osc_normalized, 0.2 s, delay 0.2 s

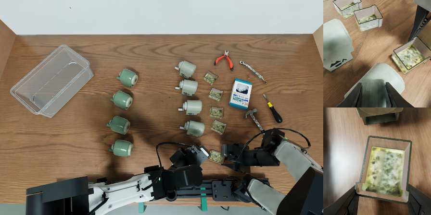R 119 -209 34, 4 63 -78, 99 -15 -6, 47. L 132 -86 90, 52 -58 -63, -75 -66 -2, 24. Camera 57 31 795, 35 1 -94, 0 -100 -1

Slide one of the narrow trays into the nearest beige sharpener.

[0.012, 0.003, -0.001, 0.014, -0.002, -0.003, 0.22, 0.000, 0.000, 0.000, 0.000, 0.000, 0.000, 0.47]
